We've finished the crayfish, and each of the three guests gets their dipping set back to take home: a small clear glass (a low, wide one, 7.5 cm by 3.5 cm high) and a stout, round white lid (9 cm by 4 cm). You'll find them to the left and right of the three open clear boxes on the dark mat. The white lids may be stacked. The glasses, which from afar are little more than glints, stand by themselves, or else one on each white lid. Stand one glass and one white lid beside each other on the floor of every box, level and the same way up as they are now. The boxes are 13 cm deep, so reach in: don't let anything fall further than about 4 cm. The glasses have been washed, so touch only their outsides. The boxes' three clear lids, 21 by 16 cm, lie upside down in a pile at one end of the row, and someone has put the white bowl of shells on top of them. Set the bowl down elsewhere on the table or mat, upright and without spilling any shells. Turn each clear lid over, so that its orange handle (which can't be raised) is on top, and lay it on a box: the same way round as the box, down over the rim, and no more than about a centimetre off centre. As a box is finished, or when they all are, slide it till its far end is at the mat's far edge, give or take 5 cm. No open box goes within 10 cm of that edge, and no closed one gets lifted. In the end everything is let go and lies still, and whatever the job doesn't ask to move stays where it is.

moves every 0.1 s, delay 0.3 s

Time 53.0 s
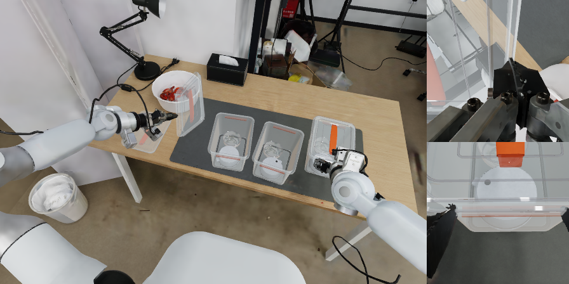C554 R600701373523569568594502466080e631630245 L465686416572540556446584509002e378609303

R514501530500499500500e492493521 L566485467483489474499
R510500523e493492517 L566487466481488475499
R507500508 L567485465481488475499e517514526
R501500497 L567486465480489475499e523519531
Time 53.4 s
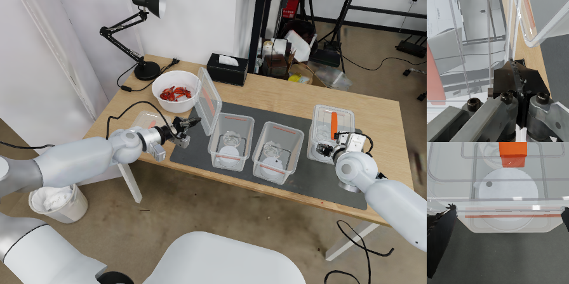C554 R605701388521569570595502470080e629630255 L489680406573522565484598485002e377616305

R494499480 L560486468482490477499
R489498468 L554487472484491480499
R479491463502497500500 L538491479489495487499
R471484462504494501500 L525493485494498492499e514513513
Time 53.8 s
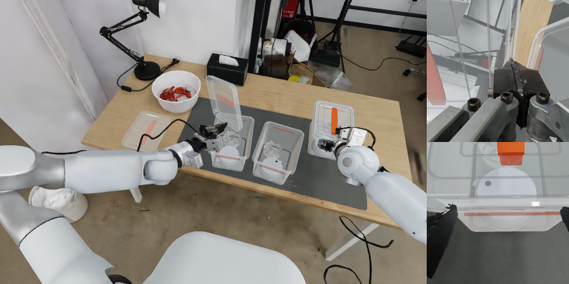C554 R607700390521569570595502470080e628628256 L513674396564516575525587459002e385620315

R461473471509489501461 L510496495497498496499e505510506
R454465482514486501461 L506498496
R449460489516483501471 L502498498
R448458492517482501490 L501498499
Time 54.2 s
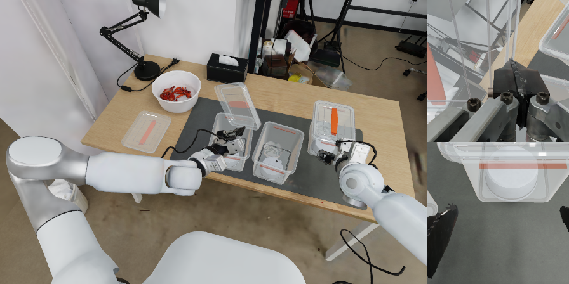C554 R600695377517565574597503475075e632628243 L526671390561517578543575450002e393624324

R449457494518483501500 L501498498
R448459493517483501500 L501499499
R448460493517482501500
R450459493517482501500
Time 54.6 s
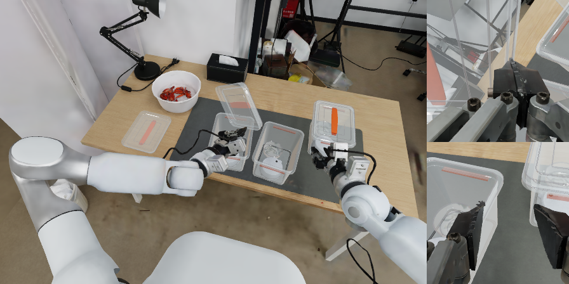C554 R580677372497545589600507500041e633630231 L527671389561517578544574450002e394625324

R452460494516483502500
R451459494517483502500
R451461496517483501500
R452463498516484500500e499491522
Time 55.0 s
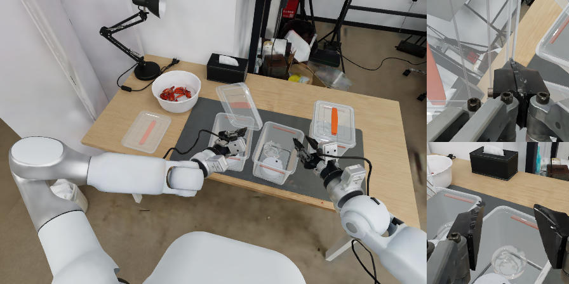C554 R560659369473520594596505527041e633631227 L527671389561517578544574450002e394625324

R461471506512488500500e497489530
R466479511508491500500
R478489513505495500500
R487495512
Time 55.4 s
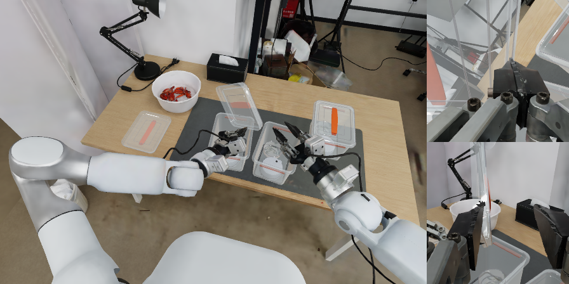C554 R540643368451497587587497549041e633629233 L527670389561517578544574450002e394625324

R496500507
R498500502
hold
hold
